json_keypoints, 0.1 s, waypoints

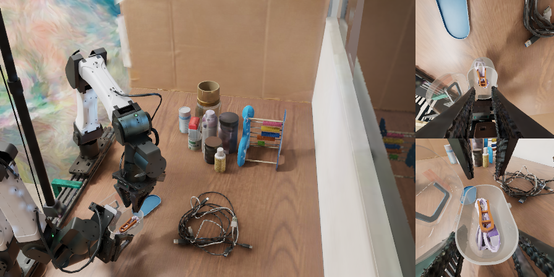R 226 -81 60, 39 80 -45, 90 -44 -1, 56. L 253 -33 126, -9 -21 -97, 89 -45 2, 25. Camera 579 -765 914, -13 80 -59, 99 17 0
{"right": {"points": [179.1, -176.8, 114.3, 192.2, -63.8, 60.5, 260.3, -97.5, 59.9]}, "left": {"points": [263.4, -7.9, 243.0, 272.6, -43.3, 126.5, 232.7, -23.0, 125.8]}}

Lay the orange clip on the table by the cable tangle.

{"right": {"points": [180.0, -177.2, 114.6, 196.3, -66.1, 60.7, 256.0, -94.8, 60.3]}, "left": {"points": [259.1, -12.4, 242.1, 266.5, -48.3, 125.7, 227.0, -28.5, 125.5]}}
